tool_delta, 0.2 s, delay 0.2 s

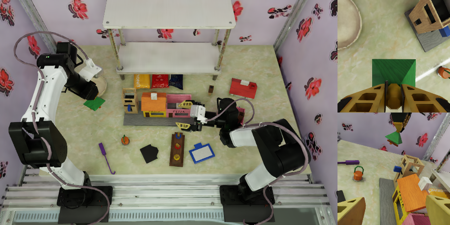R 46 790 434, -97 9 20, 16 -36 92, 60. L -293 755 506, 18 96 22, 85 -4 -53, 15. Camera 952, 0 87 49, 100 0 0

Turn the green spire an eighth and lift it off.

R500500500500500500499 L473470511506511497485
